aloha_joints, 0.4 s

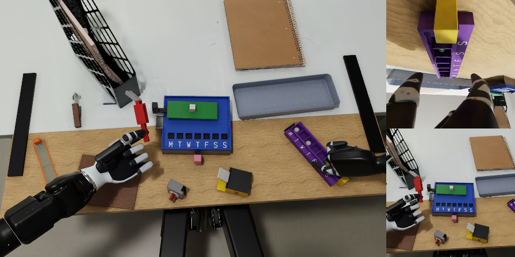R joints -68 -65 102 11 -103 8 -45, 441 -273 49, 58 43 -70, -59 81 1, 64, tips 12 24 209, 16 104 203, -3 54 137, -25 64 135, -47 75 135. L joints -37 55 -58 -9 -108 1 9, 455 153 163, 59 -62 51, 44 -28 -85, 7, tips 9 64 194, 17 125 183, 25 88 133, 47 95 126, 69 106 120. Camera 119 51 891, 42 0 -91, -1 -100 0
[-0.642, 0.959, -1.017, -0.161, -1.892, 0.010, 0.153, 0.08, 0.009, 0.064, 0.194, 0.017, 0.125, 0.183, 0.025, 0.088, 0.133, 0.047, 0.095, 0.126, 0.069, 0.106, 0.120, -1.195, -1.143, 1.788, 0.192, -1.794, 0.136, -0.787, 0.66, 0.012, 0.024, 0.209, 0.016, 0.104, 0.203, -0.003, 0.054, 0.137, -0.025, 0.064, 0.135, -0.047, 0.075, 0.135]

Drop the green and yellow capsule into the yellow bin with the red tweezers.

[-0.615, 0.861, -0.989, -0.219, -1.987, -0.065, 0.233, 0.00, 0.009, 0.064, 0.194, 0.017, 0.125, 0.183, 0.025, 0.088, 0.133, 0.047, 0.095, 0.126, 0.069, 0.106, 0.120, -1.338, -1.199, 1.764, 0.071, -1.693, -0.034, -0.790, 0.42, 0.009, 0.039, 0.211, 0.015, 0.096, 0.203, -0.003, 0.054, 0.137, -0.025, 0.064, 0.135, -0.047, 0.075, 0.135]
